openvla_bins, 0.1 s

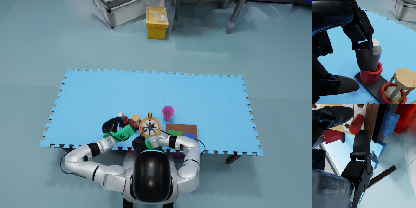R -66 231 1101, 1 -15 99, -76 64 11, 19, tips 7 73 124, 4 101 118, -42 46 51. L -177 131 1045, 49 22 84, 13 94 -32, 18, tips -4 -76 127, -5 -101 122, -46 -48 60. Camera 1105, 2 -52 -85

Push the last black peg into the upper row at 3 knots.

128 129 122 128 128 128 71 128 128 128 128 128 128 128 128 128 128 128 128 128 128 128 64 128 128 128 128 128 128 128 128 128
